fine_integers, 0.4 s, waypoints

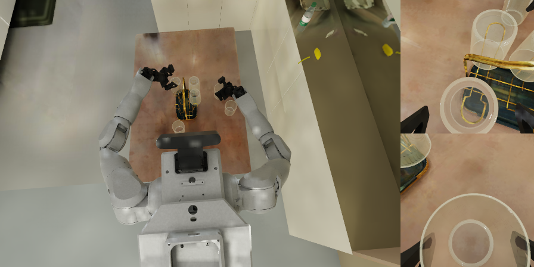R 709 -205 97, 54 45 -71, 64 -77 -1, 78. L 753 103 191, 21 -67 -71, -95 -31 0, 89. Camera -33 -21 1410, 32 -2 -95, -7 -100 -1
70890,-20451,9654,-25256,-8980,-10329,7779,75266,10284,19066,20656,-15077,8447,8927

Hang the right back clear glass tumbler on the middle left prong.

64812,-17372,19633,-21441,-5784,-11054,6407,67849,12027,23053,19098,-10830,9595,9000
